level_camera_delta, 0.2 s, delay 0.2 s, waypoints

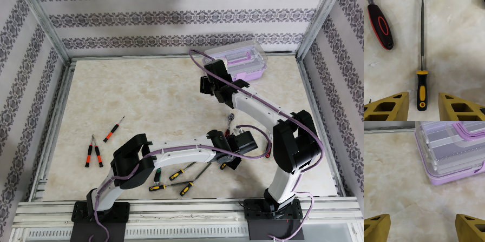R 111 794 619, -5 69 73, 100 6 1, 60. L 162 882 355, 28 91 32, 77 -1 -64, 25. Camera 965, -2 87 49, 100 2 0

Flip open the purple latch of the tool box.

R496499495495515494499 L495494502500498503499
